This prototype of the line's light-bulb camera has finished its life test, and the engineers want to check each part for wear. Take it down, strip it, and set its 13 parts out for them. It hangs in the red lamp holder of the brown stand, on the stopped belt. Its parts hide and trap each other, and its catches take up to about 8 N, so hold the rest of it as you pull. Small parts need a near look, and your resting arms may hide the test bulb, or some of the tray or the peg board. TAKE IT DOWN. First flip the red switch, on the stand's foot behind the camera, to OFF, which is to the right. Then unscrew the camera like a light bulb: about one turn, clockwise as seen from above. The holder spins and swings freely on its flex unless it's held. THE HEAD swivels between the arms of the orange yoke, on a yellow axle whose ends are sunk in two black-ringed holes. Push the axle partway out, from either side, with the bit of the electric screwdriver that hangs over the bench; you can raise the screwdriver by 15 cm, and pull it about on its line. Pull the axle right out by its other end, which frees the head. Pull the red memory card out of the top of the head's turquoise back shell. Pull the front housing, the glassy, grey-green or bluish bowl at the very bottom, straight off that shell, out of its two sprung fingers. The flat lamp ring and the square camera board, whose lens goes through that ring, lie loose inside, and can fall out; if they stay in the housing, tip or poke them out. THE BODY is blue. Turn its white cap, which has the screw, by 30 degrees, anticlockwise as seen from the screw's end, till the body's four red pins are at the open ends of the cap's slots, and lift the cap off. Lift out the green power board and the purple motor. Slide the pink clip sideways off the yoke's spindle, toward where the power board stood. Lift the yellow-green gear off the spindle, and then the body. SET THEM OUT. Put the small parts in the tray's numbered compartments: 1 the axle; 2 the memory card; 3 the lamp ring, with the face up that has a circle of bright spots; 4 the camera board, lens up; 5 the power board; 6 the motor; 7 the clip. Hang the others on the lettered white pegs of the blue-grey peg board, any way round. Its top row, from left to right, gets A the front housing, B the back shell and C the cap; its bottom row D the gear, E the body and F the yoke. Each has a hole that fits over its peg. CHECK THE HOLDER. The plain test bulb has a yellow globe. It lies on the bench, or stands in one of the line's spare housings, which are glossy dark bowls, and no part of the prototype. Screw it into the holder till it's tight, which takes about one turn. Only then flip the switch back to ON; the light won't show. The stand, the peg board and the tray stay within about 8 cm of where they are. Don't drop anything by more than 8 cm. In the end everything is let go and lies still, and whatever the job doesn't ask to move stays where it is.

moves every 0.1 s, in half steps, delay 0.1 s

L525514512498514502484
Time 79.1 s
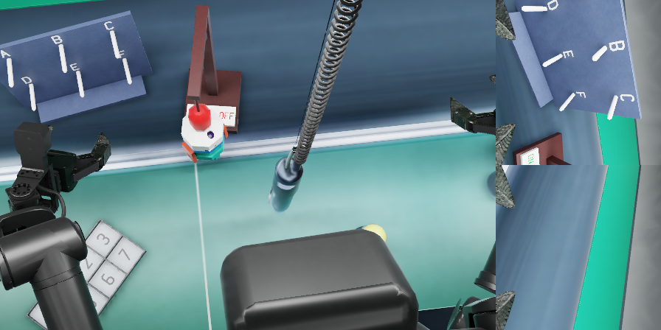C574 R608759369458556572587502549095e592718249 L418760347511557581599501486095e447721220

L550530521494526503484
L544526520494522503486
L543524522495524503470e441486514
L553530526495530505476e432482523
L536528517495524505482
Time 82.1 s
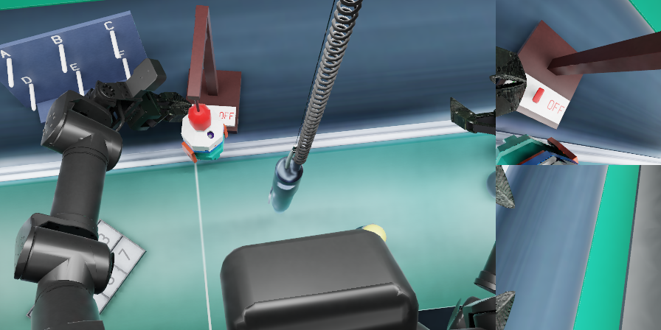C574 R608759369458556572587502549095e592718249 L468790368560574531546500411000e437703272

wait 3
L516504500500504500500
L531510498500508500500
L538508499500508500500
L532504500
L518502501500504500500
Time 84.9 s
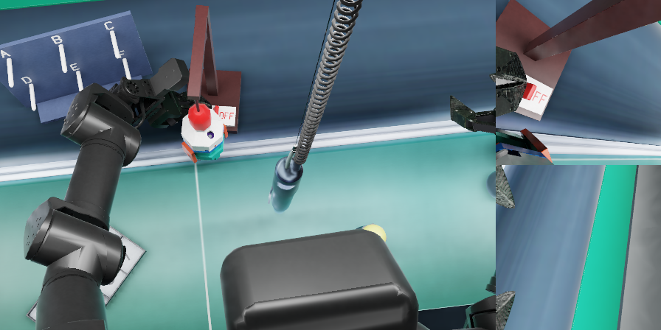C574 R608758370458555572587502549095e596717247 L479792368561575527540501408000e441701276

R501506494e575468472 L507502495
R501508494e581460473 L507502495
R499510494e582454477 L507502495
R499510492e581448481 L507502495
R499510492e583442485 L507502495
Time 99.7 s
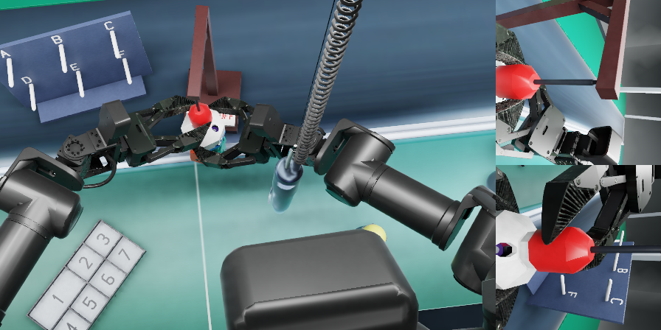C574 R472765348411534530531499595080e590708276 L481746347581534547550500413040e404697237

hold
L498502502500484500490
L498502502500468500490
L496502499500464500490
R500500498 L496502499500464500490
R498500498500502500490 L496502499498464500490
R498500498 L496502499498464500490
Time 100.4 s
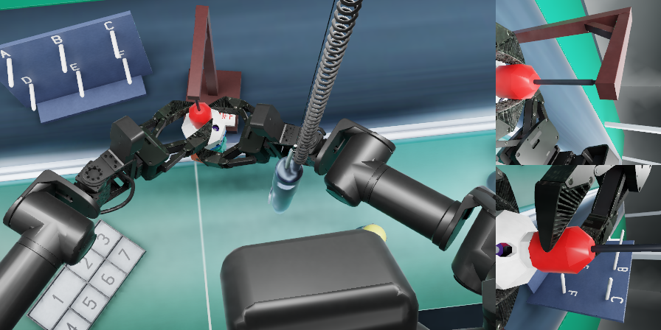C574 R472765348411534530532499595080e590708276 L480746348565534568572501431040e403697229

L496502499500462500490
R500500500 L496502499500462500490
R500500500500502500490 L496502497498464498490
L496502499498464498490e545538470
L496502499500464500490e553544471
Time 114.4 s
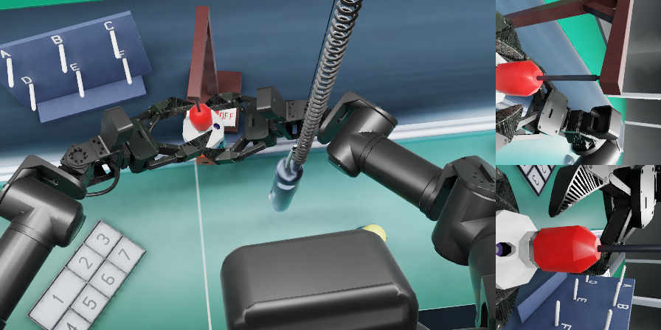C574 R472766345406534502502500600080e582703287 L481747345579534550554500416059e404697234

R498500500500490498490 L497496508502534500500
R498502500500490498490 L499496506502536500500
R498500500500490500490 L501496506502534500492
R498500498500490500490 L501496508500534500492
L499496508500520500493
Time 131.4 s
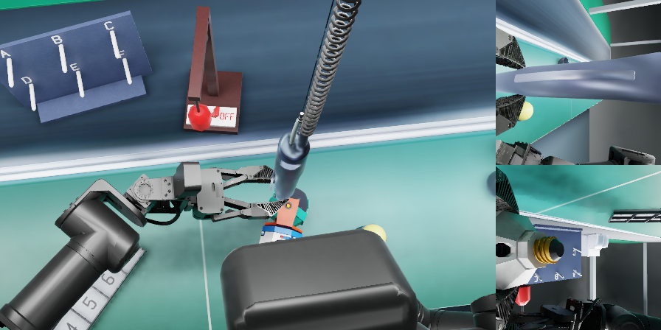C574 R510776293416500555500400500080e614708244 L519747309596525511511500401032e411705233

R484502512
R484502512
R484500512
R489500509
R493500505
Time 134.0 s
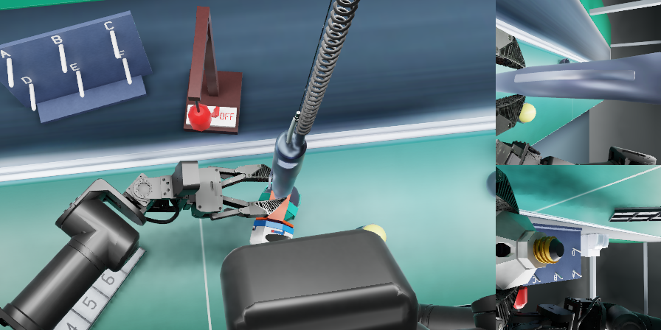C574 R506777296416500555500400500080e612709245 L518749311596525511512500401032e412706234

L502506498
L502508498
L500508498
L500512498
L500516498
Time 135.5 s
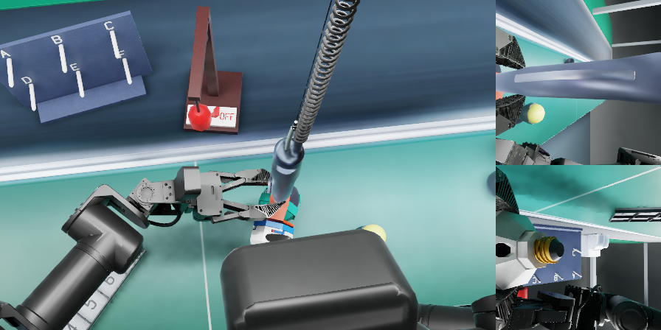C574 R506777296416500555500400500080e612709245 L518757311596525511511501401032e416708234

L500504498
L500504498
L500504498
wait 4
L500480500
L500458500
L499440504
L501436506
R527502484 L501458506
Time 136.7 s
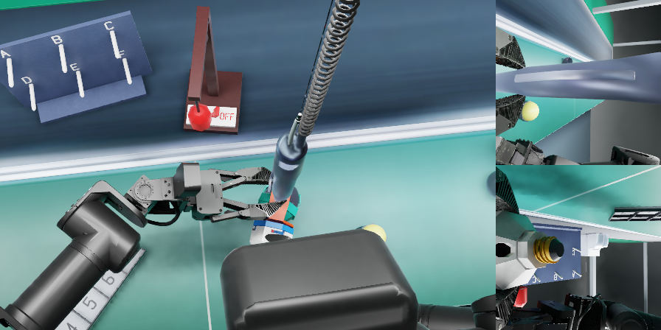C574 R506776296416500555500400500080e612709245 L518750310596526511511499401032e413706234

R551502467 L499478506
R556508463 L499490504
R556508463496502499490 L499490504
R560502460 L499490504
R549506466 L499490506
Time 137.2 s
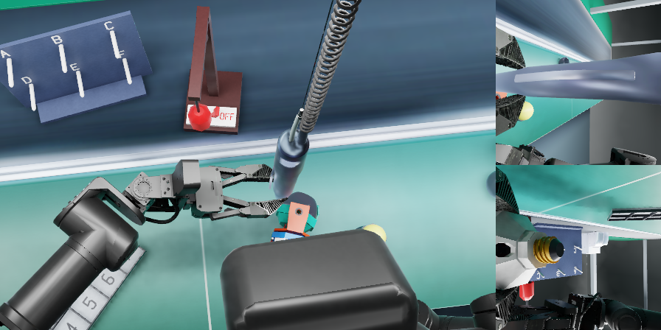C574 R516776289417499555502400500080e617706242 L518747310596526511511500401032e411705234

R536504471488502502490 L499492504
R530494472481504509490 L500492502
R524490471476506513490 L500520502
R517490476472506512490 L500548500
R509486479470506514490 L501566494
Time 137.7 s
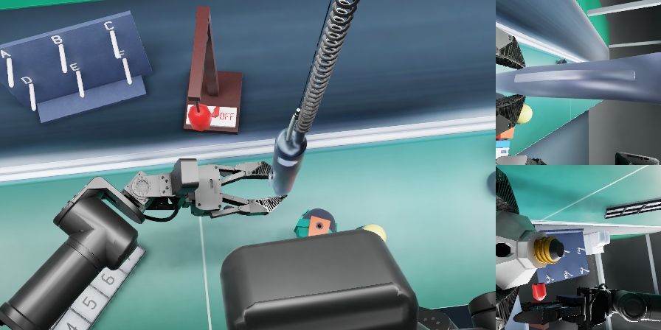C574 R524774282419501558509402515080e623701239 L518748311596525512512501401032e412705234

R509486481468508516490 L501568492
R505486480468508516490 L501568492
R505486480468506516490 L501568492497500504490
R504492486481502509490 L503564492
R505500495 L503552494e535520499
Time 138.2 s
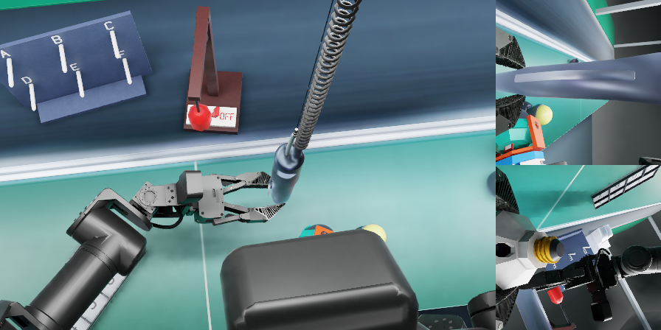C574 R525771278422506562524411539080e627697238 L518762311596525512512501401032e419710235

R504504499 L501542496e531518498
R502504498 L498526498
R502504498 L499524496
R504504499 L501524494
R504502499 L501524494
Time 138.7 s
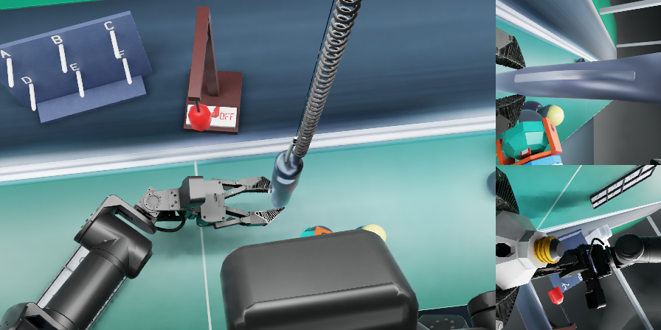C574 R525770277422507562525412541080e627697238 L518771311596526512512501401032e425713235

L501520496
L501518496
L501520494
L501520494
L503516494
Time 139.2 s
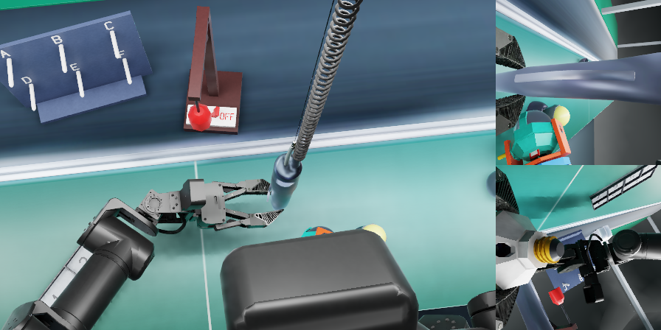C574 R525771277422507562524412541080e628696238 L518775311596526512512501401032e427715236

L503508496498500500529
L501504496498500500529
L501504496498500502524
L501504494500502502510
L501504494
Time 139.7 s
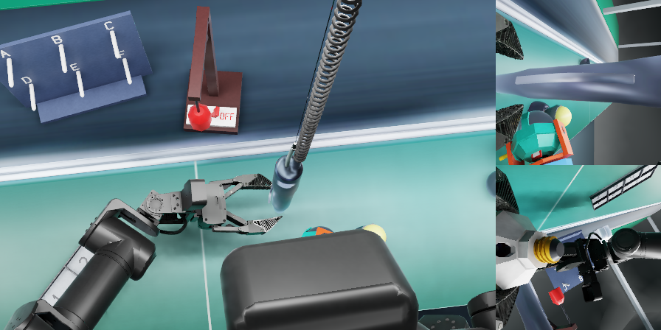C574 R525771277422507562524412541080e628696238 L519776311596526512512501401059e428715237

L499504496
hold
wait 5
R477500509489504507490 L472492496
R455502516476508513490 L443484492
R456494514482508512490 L446488496
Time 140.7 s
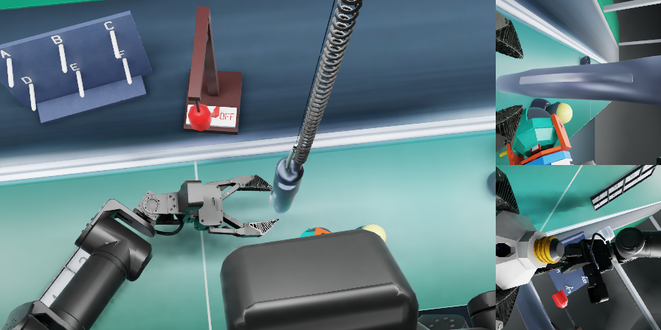C574 R525772278422509562526414544080e627697238 L517776309596526511511501401060e427714236

R451494515480508513490 L457490492489508494500
R443500516471510516490 L455484488476516486500
R440494514473508518490 L441486492478512499490
R446494513477508517490 L437484487484510512490
R458496512482508512490 L440482480488510514492
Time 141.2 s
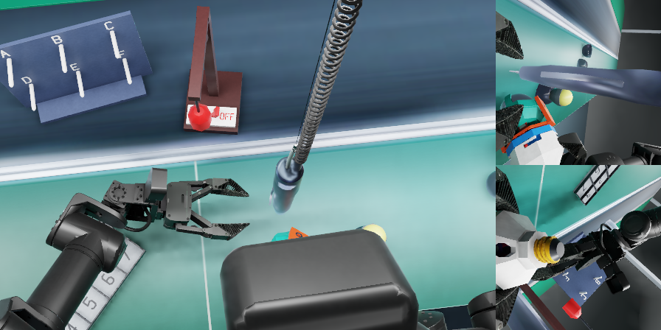C574 R511772281427515566541433561080e621702237 L501772305597525498502485401056e420710237

R454494514480506513490 L445482476491506519489
R451494515476508515490 L444482468492504525491
R460490515480506511490 L454486471495502522494
R455486522480508513490 L456488468499498524490e449452463
R451488530474510515490 L451488461498494530492e442436454
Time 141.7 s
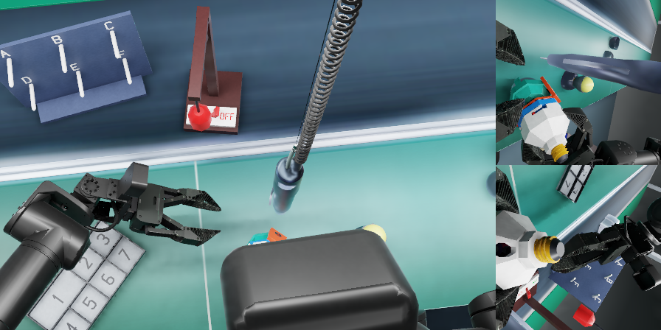C574 R501772285429522567552451570080e616707236 L487769298590543492502478402043e404698233

R460484523482506512490 L466488471499496520494
R459478531482506512490 L470492470499492518493
R452482542474508513490 L463496464500486526494
R457474536484506512490 L468496467499492520495
R460476541484506512490 L478498469500488514500
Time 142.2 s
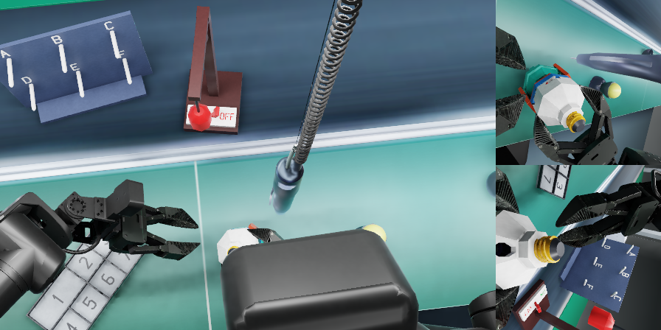C574 R491770292432529567561473574080e611710237 L477767291578562499515479403032e393682225

R455486548476508513490 L474506470503478519500
R457476547484506512490 L478506469502486516500
R462492539482506516490 L484512468500482512500
R466518538471508518490 L479518475504470515500
R478522527484506512490 L484528468504468513500
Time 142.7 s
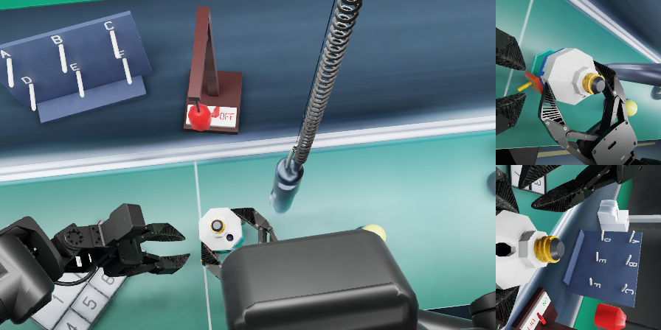C574 R483768300432535565567492574080e605713238 L471769286569571513533485407031e387669221

R490516515 L494534471505468509500
R496514501 L499538476503468505500
R494502499 L504536484504472503500
R492494501 L506528489504480503500
R494494501 L505522493504484503500
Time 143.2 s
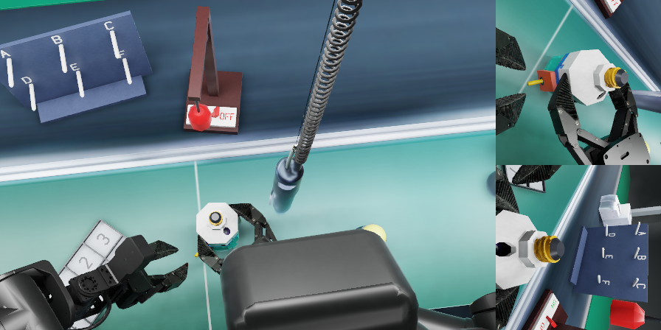C574 R481773304433536564569500572080e601715239 L468777282554575537561495421031e387667218

R494496499 L504520499504486501500
R494496499 L506518499502488500500
R496496499 L502516500502490500500
R498498502 L504514501502490500500
R498498500 L502516500502490500500
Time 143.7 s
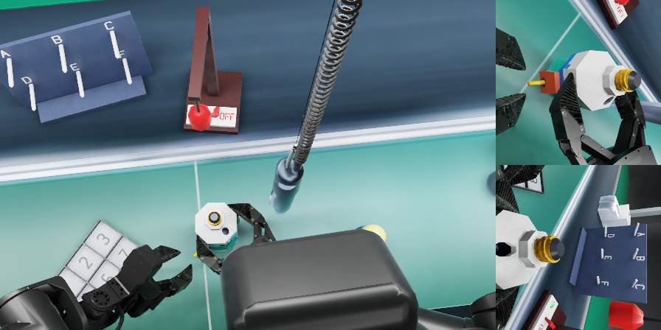C574 R480773304432536564569500573080e601715239 L469782282549575545569498428031e389672215

L504514501502492500500
L500508500
hold
hold
hold
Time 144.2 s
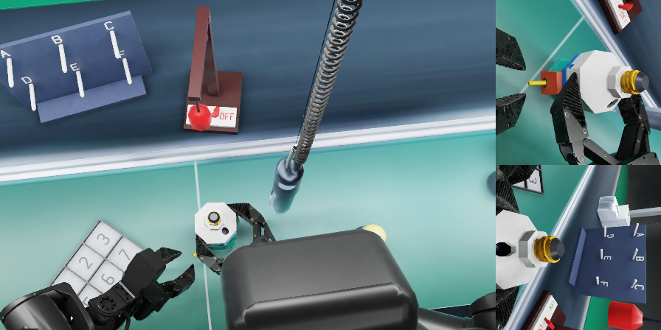C574 R480773304432536564569501573080e601715239 L470784282547574548572499431031e390675213

R500504500
R500508500
R500512500
R500512500
R500512500
R500512500
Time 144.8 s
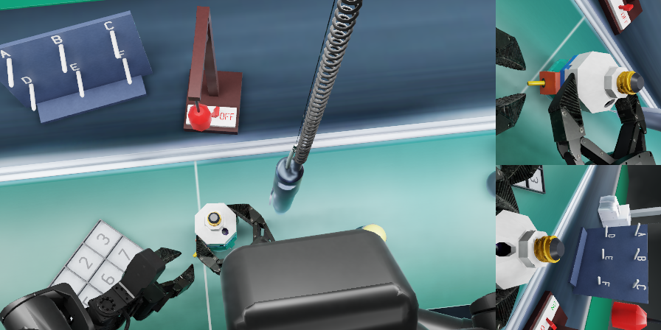C574 R480774304432535564569501572080e600716239 L470784282547574548572499431031e390675213

R502514498
R502514498
R502516498
R502520498
R504516499
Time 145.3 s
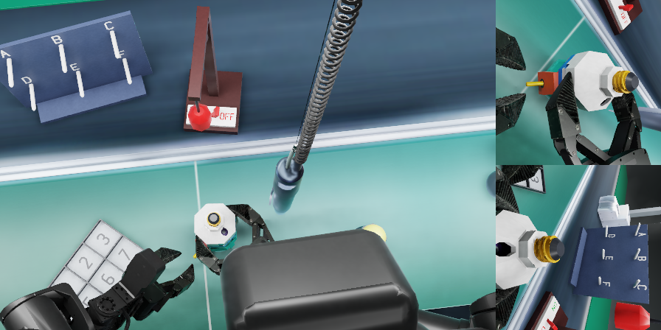C574 R480776304432534564569501572080e599716239 L470784282547574548572499431031e390675213

R504514499
R506514497
R506514497
R506514497
R506514497
R500500500500500500490
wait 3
L507516507502492500500
L516530512502484502500
L521532511500490500500
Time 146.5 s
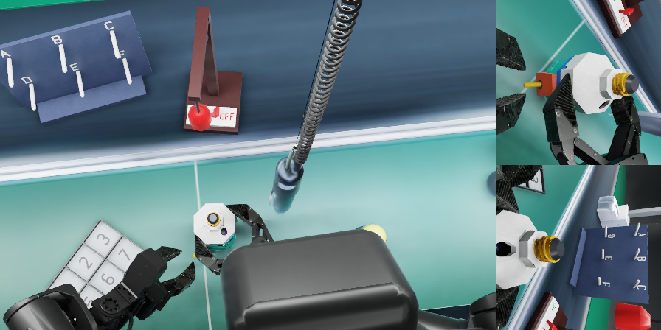C574 R479776304432534564569501572080e598716239 L470786284544574551575501434031e392677212

L520524517
L511524522
L515524520
L508514513500500500470
L503502505500500500470
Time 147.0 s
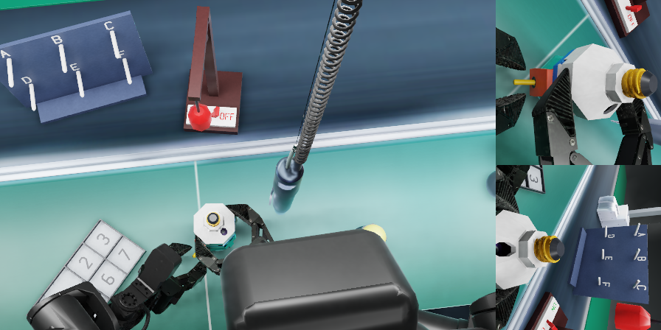C574 R479776304432534564569501572080e598716239 L474792287543574552577500436026e397687210

L500500502500500502479
L500500502500500500495
L500500502500500500495
L500500502500500500495
L495500495
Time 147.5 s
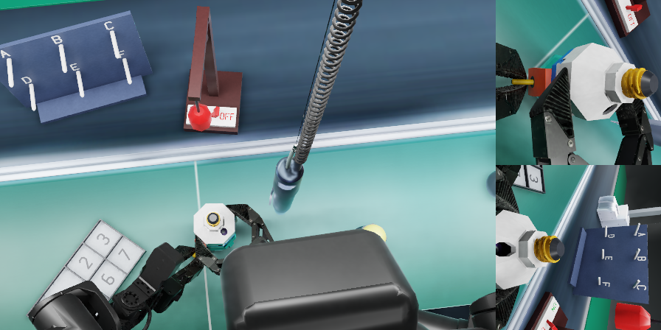C574 R479776304432534565569501572080e598716239 L475793287543574552577500436006e397688210

L490500488
L488500484
L486500484
R504502503 L478500473
R504502503 L469502461
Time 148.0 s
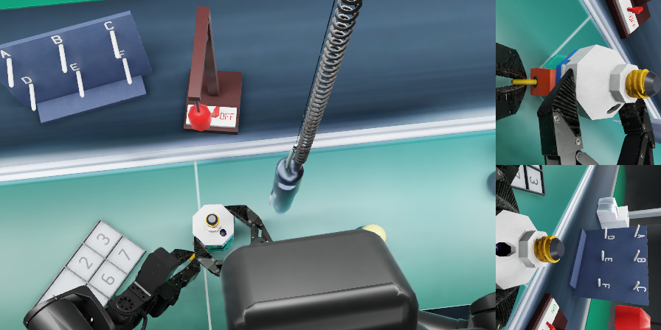C574 R479776303431534564568501573080e598716239 L472792285543574552577501436007e396685210

R504502503 L478506471
R504502503 L480506473
R504502503 L476506470
R504502503 L474506468
R504502503 L483506479
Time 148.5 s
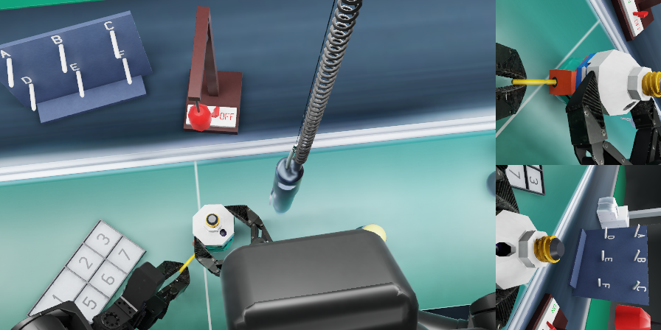C574 R479776303431534564569501573080e598716239 L467792279543573553577500436007e393680209

L484506482
L484506482
L483506479
L485506480
L484508482
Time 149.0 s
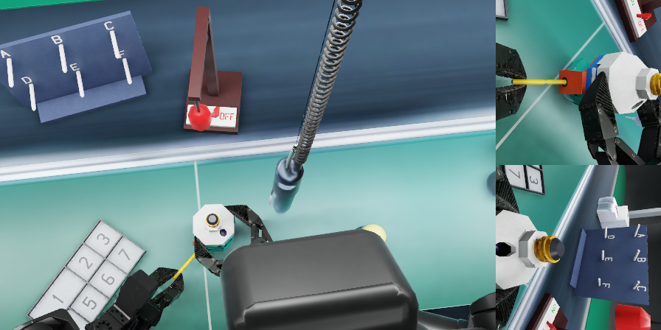C574 R479776303431534564569501573080e598716239 L465792276543573553577500436006e392677209

L486506482
L488504484
L495502491
L499502496
hold
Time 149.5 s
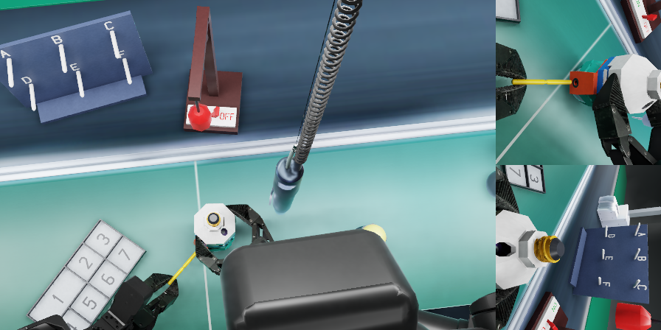C574 R479776304432534565569501572080e598716239 L462792273542574552577501436007e391675209

hold
hold
R498484500 L483498506493514505495
R498470500 L464496513488526510495
R496456499 L443478530488526514495
R492450499 L442468524486524516495
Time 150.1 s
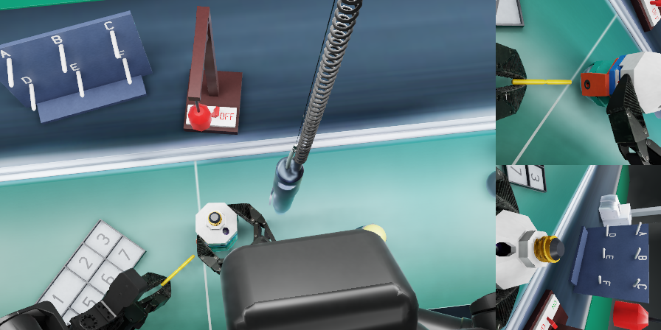C574 R480774304432535565569500572080e600716239 L458793273544580541569499428006e389671213

R492454497 L441460518486520514495
R492458497 L440456512486514512495
R490464497 L447464507488512512495
R496466483500488502490 L447464503491508509495
R502466470500476502490 L442462496491504507495
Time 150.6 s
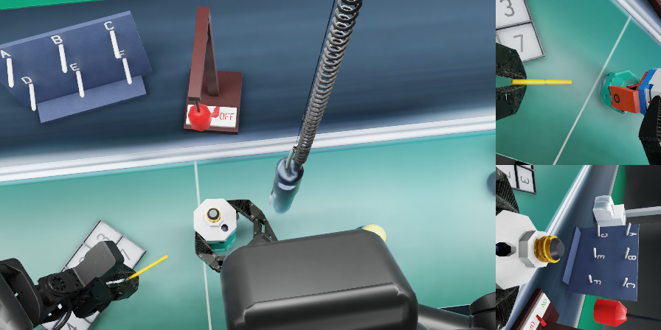C574 R480766303431535563568500573080e604714240 L443784274540589523558495419007e385655223

R508466471502474500490 L436466493491502507495
R510478469502474500490 L439474485495498503495
R509486463500474500490 L434478483500496502495
R513490465500476500490 L431484476497494504495
R511490467500474500490 L431494476502490500495
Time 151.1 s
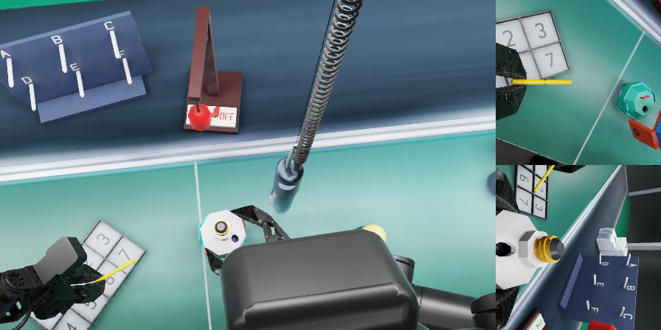C574 R484763295420537547550499587080e614708244 L428777271537591520559493420007e384639228

R511494467500472500490 L433502474506486497495
R508494471500474502490 L430508468506484497495
R510496471500474502490 L433516470511484495495
R512502471500472502490 L433528470513480494495
R509502477500476502490 L446530470511482495495
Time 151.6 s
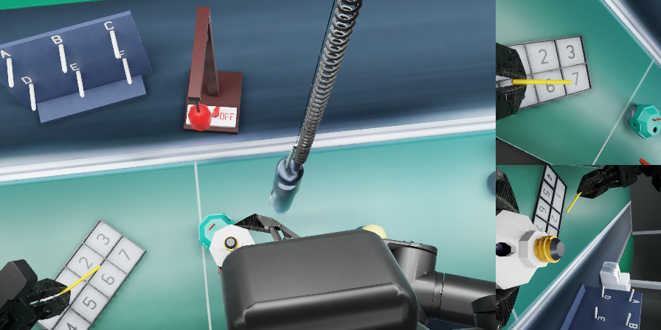C574 R488764287411538526528500596080e621702249 L412777265538587532569496428007e385638226

R509502477500474502490 L450538471511482495495
R508502469500470502490 L451544475513482492495
R507502479502476500490 L459542474511484493495
R505502478500478502490 L469550479511486493495
R506502475499474504490 L474562484515486492495
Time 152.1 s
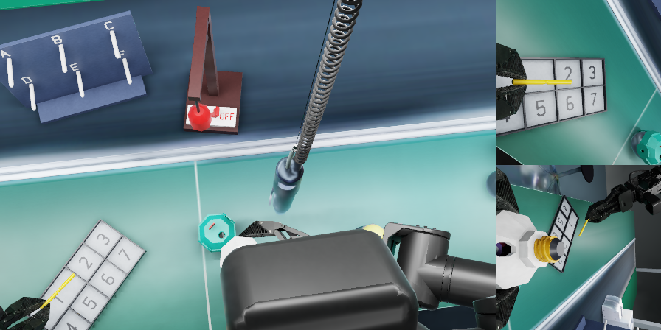C574 R492767281408539505505501600080e623699254 L400787260537580548579500439007e385655218

R507504477500474502490 L478562483513486492495
R508506475500470502490 L488552488506492497495
R507508467499464504490 L492546497
R507512465499462504490 L497524506
R505512462499462504490 L499506508
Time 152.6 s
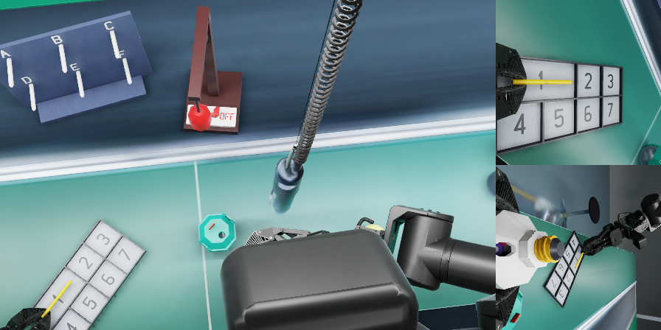C574 R496771273410539478477502597080e621699259 L397800257537574556583500445007e391674211

R505516462499462504490 L499498508
R503518464499464504490 L499498506
R495510479499478504490 L499498506
R492510485499482504490 L499498506
R495514481499478504490
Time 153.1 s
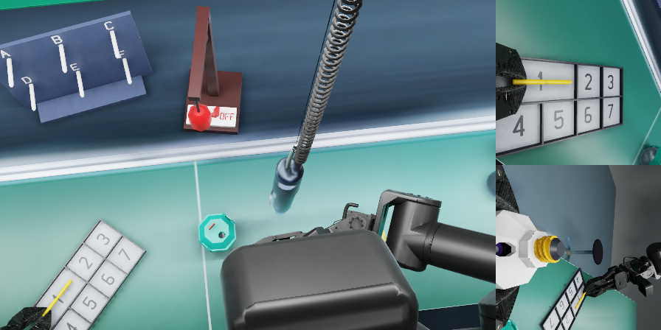C574 R499777266419538454451502587080e613703264 L397800258537574556583501445007e391675211

R494514485501478504490
R491506489501482504490
R491506493500492502490
R491506495
R493504493
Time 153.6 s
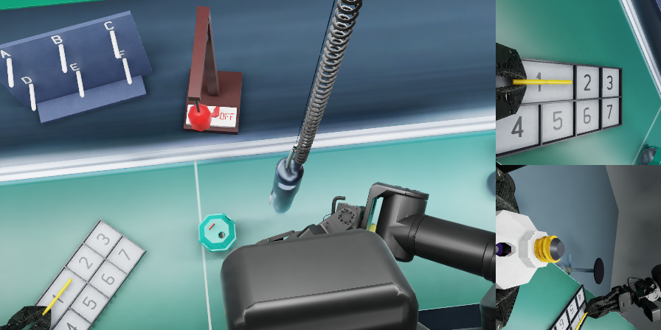C574 R500782264425538445441502581080e606706267 L397800258537574556583501445007e391675211

R491504491
R491504491
R491502489
R493498489499496504516 L500500500500500500519
R493496489500496502516 L500500500500500500519
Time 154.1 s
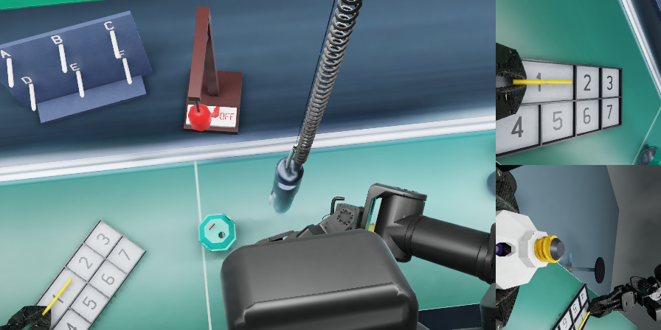C574 R499784264425537445441501581080e604707267 L397800258537574556583501445008e391675211

R493496489498498502513 L500500500500500500516
R495496491498498502507 L500500500500500500506
R495496491 L500500500
R495494491
R495496493
